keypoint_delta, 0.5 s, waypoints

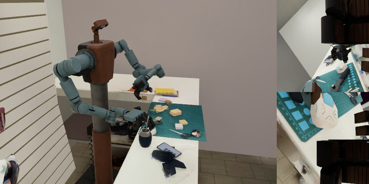R 53 796 1506, 35 93 7, -37 6 93, 83, tips -75 -62 116, -96 -156 118, -73 -170 114, -14 -81 61, 6 -92 53. L 61 673 1837, 54 -8 -84, -82 18 -55, 94, tips -77 62 115, -95 168 113, -72 181 110, -12 82 61, 8 92 53. Camera 855, 0 34 94, 100 0 0

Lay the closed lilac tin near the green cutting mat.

R414473561503499496500500505t500499500i500501500m500501500r500500501l500500500 L500500500496501497504499502t500500500i500500500m500500500r500500500
